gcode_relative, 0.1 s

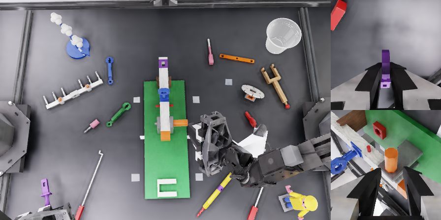R 2 -64 87, 62 48 -62, -70 -1 -71, 24. L -180 284 70, 36 12 -92, -31 95 0, 8. Camera -156 -7 800, 29 1 -96, -1 -100 -1

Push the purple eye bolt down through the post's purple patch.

T1 G91 G1 X0.0 Y0.0 Z0.0 A0.0 B0.0 C0.0 S24.8
T2 G91 G1 X-0.1 Y-0.7 Z0.2 A0.0 B0.0 C0.0 S0.0
